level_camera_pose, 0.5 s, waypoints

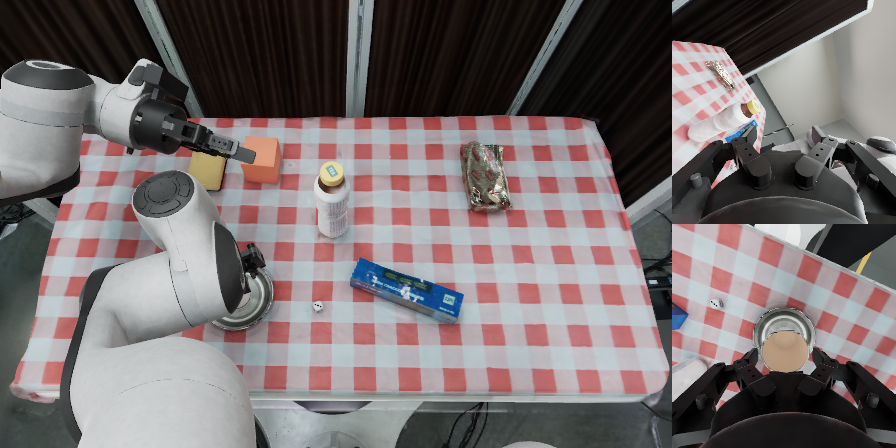R -192 774 242, 0 100 0, -94 0 -35, 85. L -140 569 379, 95 5 -31, -8 -91 -41, 85. Camera 858, 0 91 42, 100 0 0
R452693311500600500406500465085 L465642345595505469492409459085

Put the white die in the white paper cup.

R453681309500600500406500465081
